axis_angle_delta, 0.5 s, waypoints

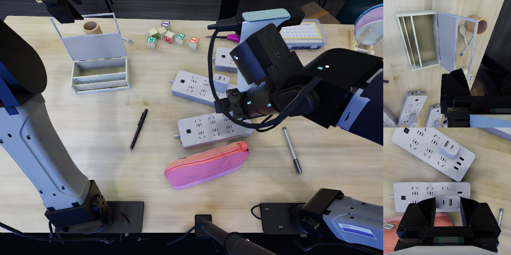R 264 -79 107, 44 11 -89, 24 -97 0, 48. L 487 335 197, 37 4 -93, 92 13 37, 40. Camera 16 41 522, 40 -2 -91, 1 -100 3

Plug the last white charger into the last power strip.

right position: 0.2 0.7 -1.4; rotation: -0.58 0.76 0.29 3.2; gripper: 3.0
left rotation: -0.28 -0.92 -0.28 0.9; gripper: 4.0
